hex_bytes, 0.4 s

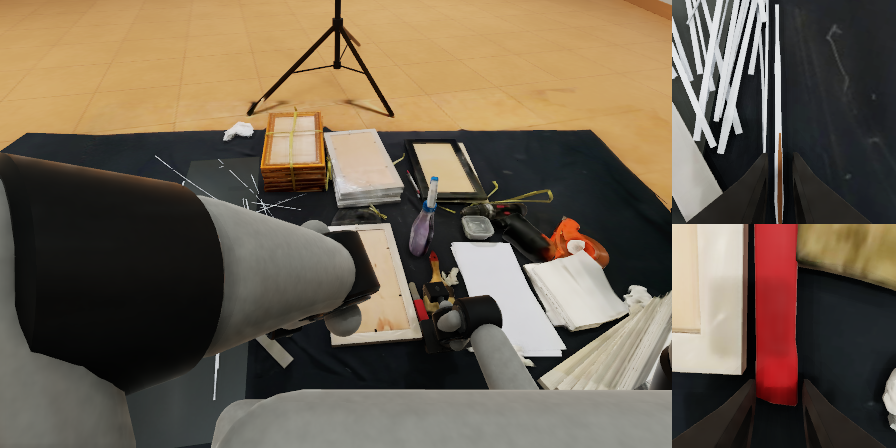R 235 728 342, -4 96 28, 99 0 14, 29. L -149 728 418, -16 82 55, 96 0 28, 16. Base. Camera 749, 1 71 70, 100 -1 0

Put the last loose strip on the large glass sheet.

8057EE7EB804816801CC87E180882B8008097FCCFE800800800
